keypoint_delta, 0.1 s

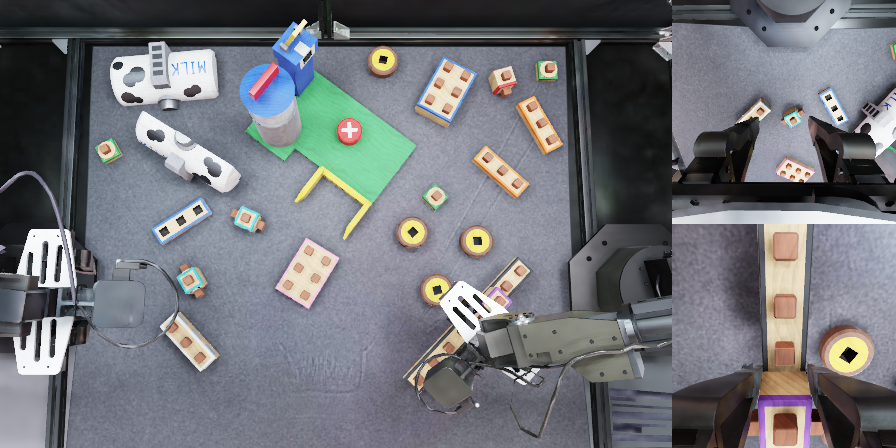R 203 781 -55, -2 100 1, -72 -2 70, 31. L -312 651 -12, 1 100 0, 0 0 100, 53. Camera 844, 0 99 12, 100 0 0

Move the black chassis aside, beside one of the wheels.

R502532500483499520528501477 L500500500500500504500500495
